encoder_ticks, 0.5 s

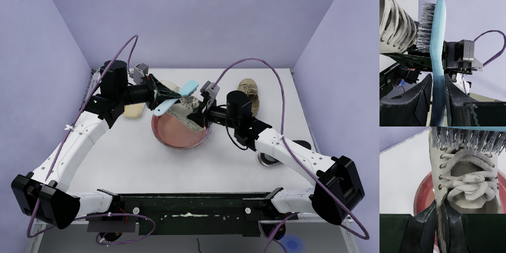R joints 36 78 53 12 -26 4, 297 7 233, 44 87 -21, 86 -48 -17, 6. L joints -18 77 73 -20 44 -75, 295 53 340, 40 -87 -28, 14 -25 96, 17. Camera -111 12 849, 50 0 -86, 0 -100 0
2452,2939,2650,2183,1749,2089,6,1843,2924,2882,1824,2553,1195,17

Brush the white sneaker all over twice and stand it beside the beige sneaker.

2452,2939,2650,2183,1749,2089,0,1878,2917,2822,1819,2548,1204,0
